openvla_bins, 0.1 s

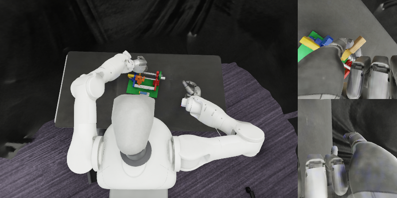R 238 -110 1178, -61 -63 49, -65 3 -76, 31, tips -40 -79 197, -37 -116 196, -17 -77 100, 3 -78 93, 23 -84 83. L -50 -234 1235, 11 -44 89, 98 17 -4, 13, tips -41 84 194, -40 105 194, -20 75 101, 1 77 96, 18 80 85. Camera 1240, 1 -30 -95

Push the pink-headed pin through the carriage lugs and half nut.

129 131 129 119 124 139 86 128 128 128 128 128 128 128 128 128 128 128 128 128 128 128 128 128 128 128 128 128 0 128 128 128 128 128 128 128 128 128 128 128 128 128 128 128
